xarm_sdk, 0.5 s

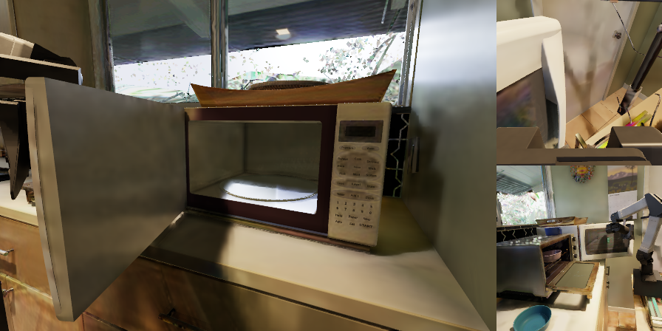R 78 -217 175, -54 -78 -32, -84 54 9, 23. Camera -43 -606 260, 86 49 -17, 50 -87 1
arm.set_servo_cartesian([78.1, -217.1, 174.6, 164.8, -70.6, -108.5])
arm.set_gripper_position(264)

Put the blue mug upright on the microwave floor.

arm.set_servo_cartesian([166.0, -174.6, 199.4, 170.4, -60.0, -94.5])
arm.set_gripper_position(328)
